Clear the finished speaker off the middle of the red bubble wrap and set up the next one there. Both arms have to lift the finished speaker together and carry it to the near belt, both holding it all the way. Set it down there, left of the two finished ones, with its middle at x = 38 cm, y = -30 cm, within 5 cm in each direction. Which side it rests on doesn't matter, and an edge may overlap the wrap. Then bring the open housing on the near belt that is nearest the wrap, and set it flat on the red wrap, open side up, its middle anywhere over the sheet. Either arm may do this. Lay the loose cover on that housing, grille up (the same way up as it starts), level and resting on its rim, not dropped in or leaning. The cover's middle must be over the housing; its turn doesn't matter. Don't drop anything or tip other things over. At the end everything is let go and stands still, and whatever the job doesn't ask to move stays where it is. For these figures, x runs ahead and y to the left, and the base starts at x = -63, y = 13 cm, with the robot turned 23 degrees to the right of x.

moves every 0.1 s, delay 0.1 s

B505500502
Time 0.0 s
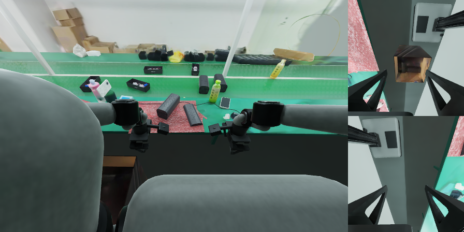C544 R563613321501600497504503600089e615524269 L468611323499600500502500400089e414524270

B510501502
B515501502
B518502501
B519502501
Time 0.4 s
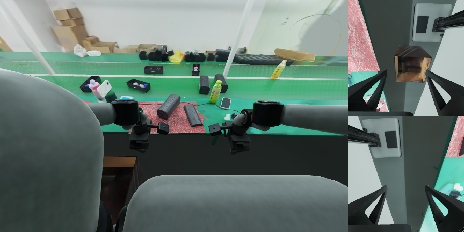C545 R560616318501600497503503600089e613528266 L466615318499600500503500400089e413527264

B519503501
B519503501
B519503502
B519503502
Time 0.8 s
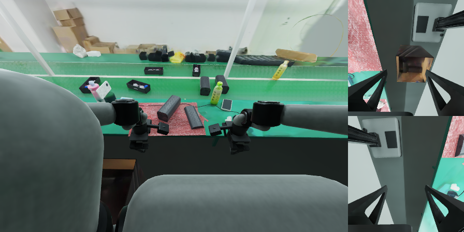C545 R561614322501600497503503600089e614526270 L467613323499600500503500400089e414525269

B519502501
B519502501
B519502501
B519503501
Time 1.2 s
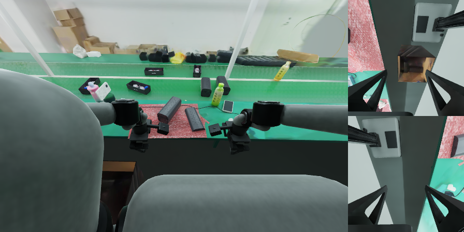C545 R560620317501600497503503600089e612531265 L465618319499600500503500400089e412531265

B519503501
B519503502
B519503502
B519503502
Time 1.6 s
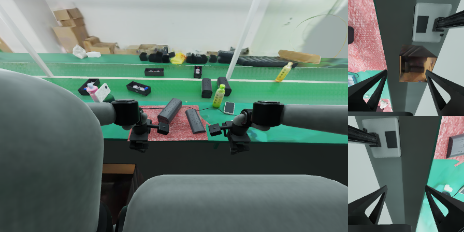C545 R566611321501600497503503600089e619523269 L471610321499600500504500400089e419522267

B519503501
B519502501
B519502501
B519502501
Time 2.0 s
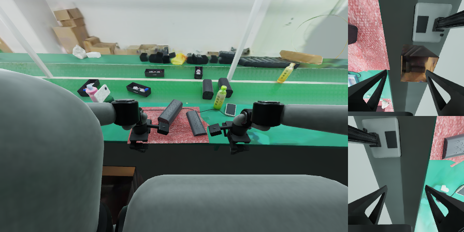C545 R562616319501600497503503600089e615528267 L467615320499600500503500400089e414527266

B519503501
B519503501
B518503501
B518503502
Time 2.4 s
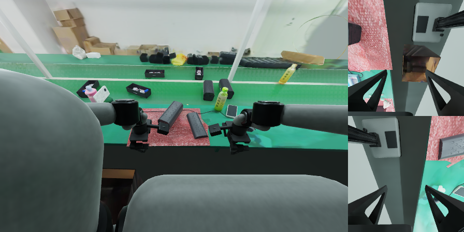C545 R561615321501600497502503600089e614527270 L466614322499600500504500400089e413526268

B519503502
B519503501
B519502501
B519502501
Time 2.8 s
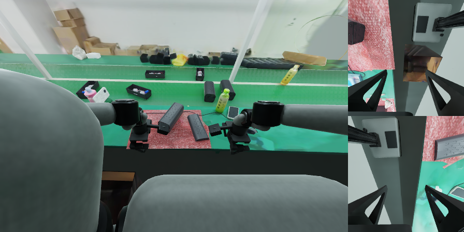C545 R562617322501600497503503600089e614528269 L467615323499600500503500400089e414528270

B519502501
B519503501
B519503501
B519503502
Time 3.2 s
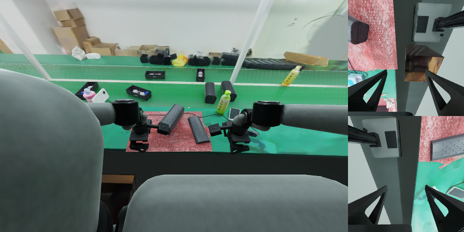C545 R566619322501600497503503600089e618530270 L471617323499600500503500400089e418530269

B519503502
B519503502
B519503501
B519502501
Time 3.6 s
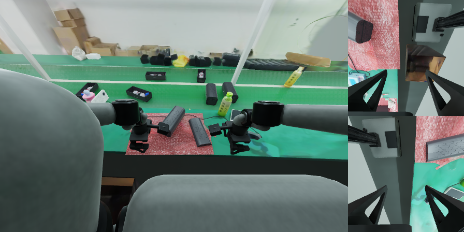C545 R564614323501600497503503600089e617525271 L469612324499600500503500400089e416525270

B519502501
B519502501
B519503501
B519503501
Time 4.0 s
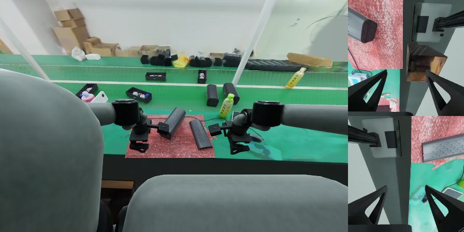C545 R560618318501600497503503600089e612530266 L465617320499600500503500400089e412529266

B519503501
B519503501
B519503501
B519503502
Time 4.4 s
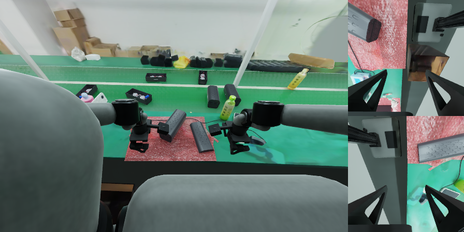C545 R562617321501600497503503600089e614528269 L467615323499600500503500400089e414528269

B519502502
B519502501
B519502501
B519503501
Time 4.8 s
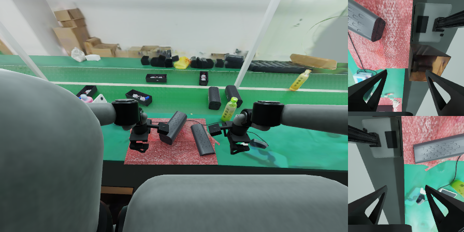C545 R564616320501600497504503600089e616527267 L469614322499600500502500400089e415527269

B519503501
B519503502
B519503502
B519503501
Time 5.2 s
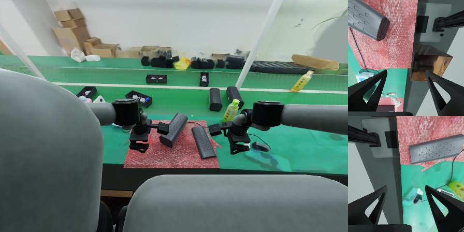C544 R563613324501600497503503600089e616524271 L469612325499600500503500400089e415524271

B519502501
B519502501
B519502501
B519503502
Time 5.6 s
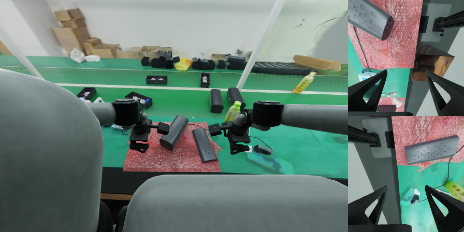C545 R564617320501600497502503600089e617528269 L469615321499600500504500400089e416528266

B519503501
B519503501
B519503501
B519503501
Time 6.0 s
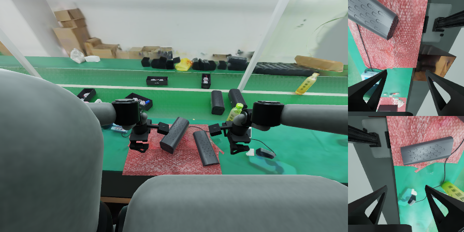C545 R561618326501600497503503600089e614530273 L466617327499600500503500400089e413529273

B519503502
B519502502
B519502501
B519502501
